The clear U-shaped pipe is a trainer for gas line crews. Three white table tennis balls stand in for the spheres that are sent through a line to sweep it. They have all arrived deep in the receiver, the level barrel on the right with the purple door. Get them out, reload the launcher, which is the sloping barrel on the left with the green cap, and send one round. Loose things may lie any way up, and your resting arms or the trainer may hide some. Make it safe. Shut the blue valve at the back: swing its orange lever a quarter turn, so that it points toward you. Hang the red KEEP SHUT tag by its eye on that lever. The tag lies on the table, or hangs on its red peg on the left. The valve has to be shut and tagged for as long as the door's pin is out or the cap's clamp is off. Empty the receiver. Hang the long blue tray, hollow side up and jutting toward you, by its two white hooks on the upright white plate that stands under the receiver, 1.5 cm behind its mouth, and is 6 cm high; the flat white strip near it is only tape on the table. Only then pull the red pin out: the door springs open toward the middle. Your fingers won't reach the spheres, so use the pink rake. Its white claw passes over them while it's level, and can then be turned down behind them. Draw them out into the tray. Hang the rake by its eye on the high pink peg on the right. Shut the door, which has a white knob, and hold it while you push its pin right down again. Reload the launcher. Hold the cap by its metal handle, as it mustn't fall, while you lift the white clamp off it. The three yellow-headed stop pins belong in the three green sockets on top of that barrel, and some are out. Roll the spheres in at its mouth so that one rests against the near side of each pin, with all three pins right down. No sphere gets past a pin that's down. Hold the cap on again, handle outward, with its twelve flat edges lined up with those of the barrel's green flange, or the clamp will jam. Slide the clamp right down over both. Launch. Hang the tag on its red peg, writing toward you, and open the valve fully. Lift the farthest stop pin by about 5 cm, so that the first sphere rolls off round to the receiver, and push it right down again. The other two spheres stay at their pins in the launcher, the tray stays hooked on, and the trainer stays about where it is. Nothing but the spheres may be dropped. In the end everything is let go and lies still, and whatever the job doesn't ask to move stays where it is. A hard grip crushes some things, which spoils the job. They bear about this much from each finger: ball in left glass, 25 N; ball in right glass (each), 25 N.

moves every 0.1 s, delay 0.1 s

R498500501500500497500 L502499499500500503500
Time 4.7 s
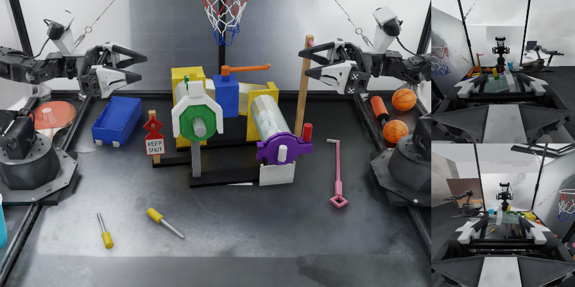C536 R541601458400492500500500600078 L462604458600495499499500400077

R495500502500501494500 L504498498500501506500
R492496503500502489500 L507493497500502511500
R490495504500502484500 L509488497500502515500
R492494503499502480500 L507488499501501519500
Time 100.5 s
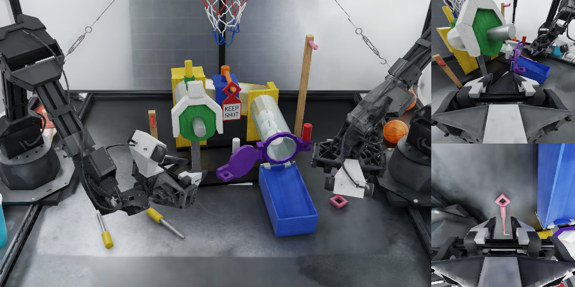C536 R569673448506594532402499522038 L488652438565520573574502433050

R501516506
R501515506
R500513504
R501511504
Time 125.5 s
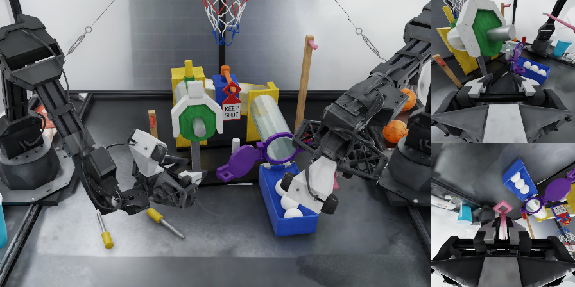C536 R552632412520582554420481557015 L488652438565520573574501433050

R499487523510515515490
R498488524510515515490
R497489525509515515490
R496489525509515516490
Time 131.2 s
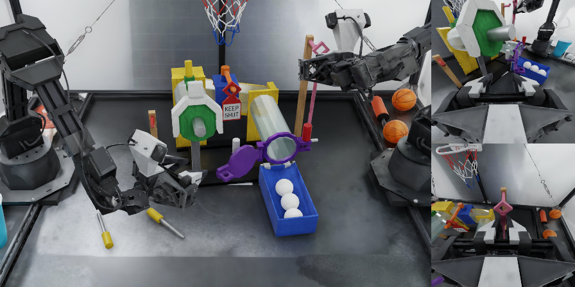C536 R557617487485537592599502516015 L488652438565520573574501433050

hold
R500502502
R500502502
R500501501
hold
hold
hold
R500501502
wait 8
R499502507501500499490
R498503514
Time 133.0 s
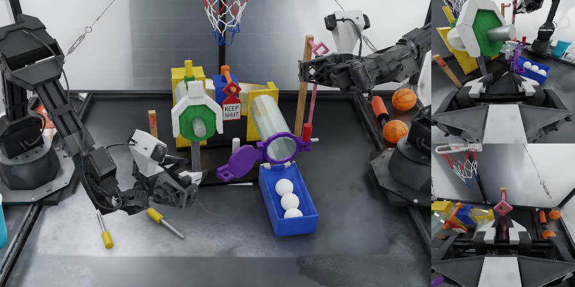C536 R556618488485536592599501516015 L488652438565520573574501433050

R498504517501501499490
R498503516
R498505513501500498490
R497506512501499497490
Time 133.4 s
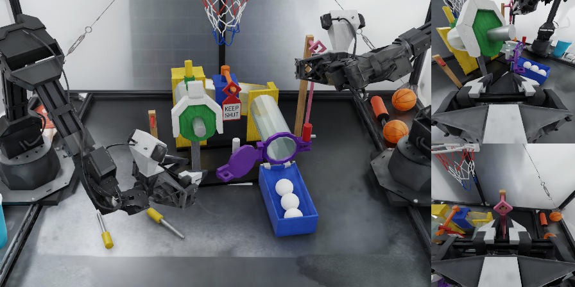C536 R556619493487535593599501514015 L488652438565520573574501433050

R496505512
R497504511
R498504508
R499503507
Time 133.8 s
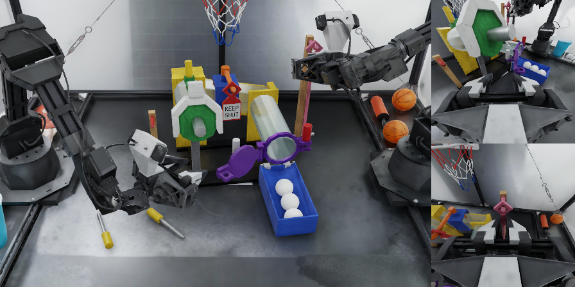C536 R555620498487535593599499514015 L488652438565520573574501433050

R498502507
R499503507
R499502504
R500500501499500500490
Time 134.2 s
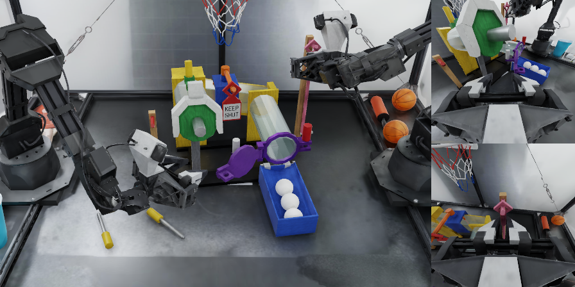C536 R555621500487534593599499514015 L488652438565520573574501433050

R500498500499500502490
hold
hold
hold
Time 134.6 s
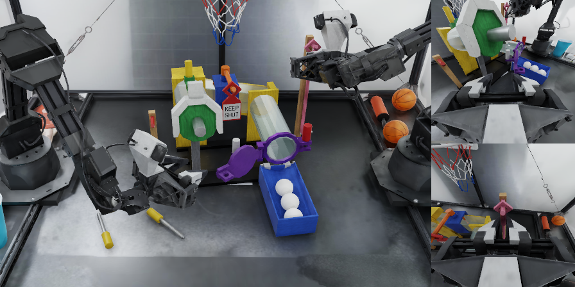C536 R555621500487534593599499515015 L488652438565520573574501433050

hold
hold
hold
hold
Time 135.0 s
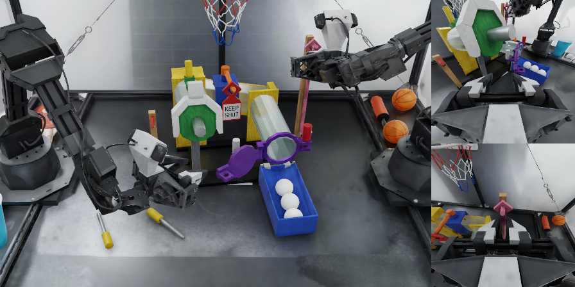C536 R555621500486534593599500515015 L488652438565520573574501433050

hold
R500500500500500500526
R500500500500500500526
R500500500500500500521
hold
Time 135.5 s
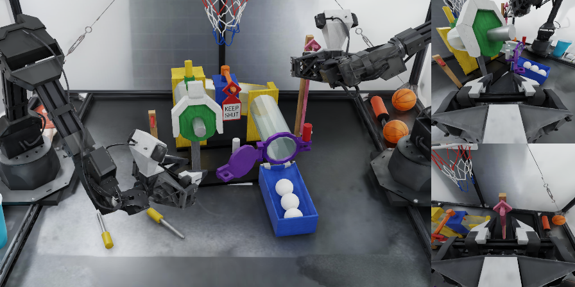C536 R555621500486534593599500515039 L488652438565520573574501433050

hold
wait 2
R502496490
R503493480
R503492467496497496500
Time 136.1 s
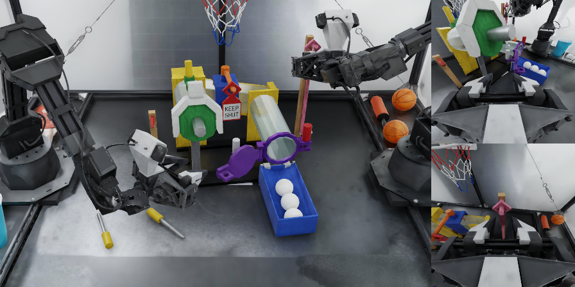C536 R556620499487535593599500514040 L488652438565520573574501433050

R502492461493494493500
R502498467490490489500
R501504475488488488500
R499508480487487488500 L506502506
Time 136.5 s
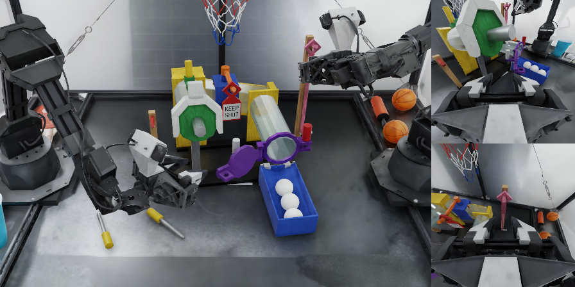C536 R557619487483546587597490524040 L488652438565520573574501433050

R498509480486486488500 L514503512500499501500
R497509480487484489500 L522504516
R497508480487483490500 L527505517
R497508479487482492500 L530503507
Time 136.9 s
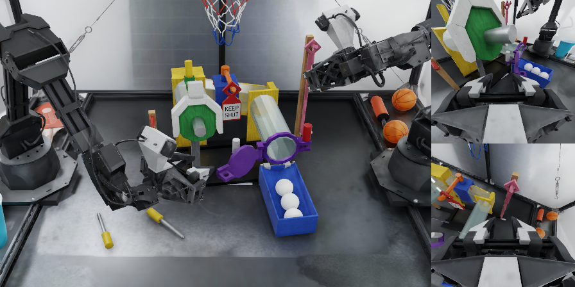C536 R557622482478560577590482540040 L493652442564521574575501434050

R497508479488481493500 L532500497
R497509479489480494500 L532498494501502500500
R497511479489480495500 L531497497
R499512479490479496500 L528496504502501499500
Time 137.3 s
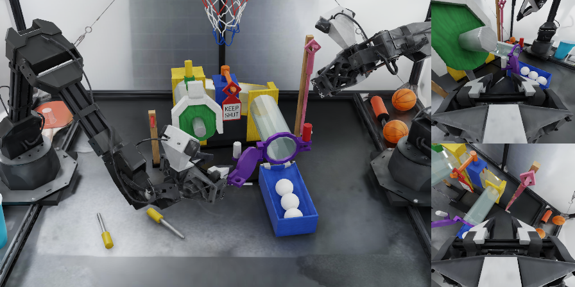C536 R557625475466573559574483565040 L504652442565520573575502433050

R499513480490479497500 L526495509502500498500
R499513480491479498500 L523495510502500498500
R499513480492479500500 L521496509502501498500
R499513480493479501500 L514497504
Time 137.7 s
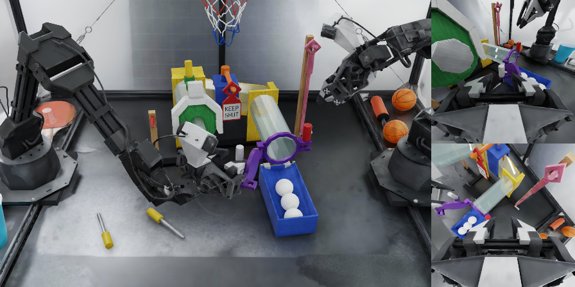C536 R557628469456579543557488581040 L511651445565518574575502434050

R499513479493478503500 L508498501
R498514480494478505500 L504499498501501499475
R497514480495480506500 L503499497500501499475
R497511485497487504500 L503500497500501499486
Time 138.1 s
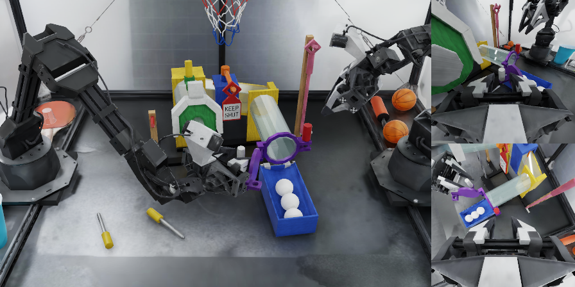C536 R557632462442578521531498595040 L513650446565517574575503433028

R495511491498492502500 L503500497500501499473
R494511495499495500500 L503500497500501499474
R493511497499496500500 L502499498500501500484
R493511497499497500500 L502499498500501500484
